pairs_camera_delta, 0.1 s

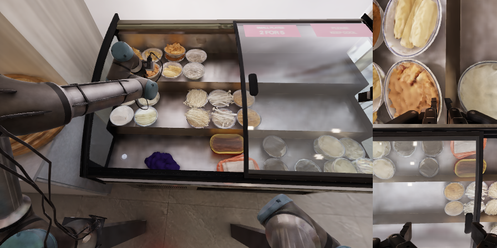R 464 -61 376, 2 3 100, -100 -4 2, 88. L -238 -279 911, 4 1 100, -2 100 -1, 14. Camera 798, -2 -50 -87

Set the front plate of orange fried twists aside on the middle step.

R: grip=+1 | L: position x=+1 y=+1 z=+18 rotation rx=+0.0 ry=+0.1 rz=+0.2 grip=-1
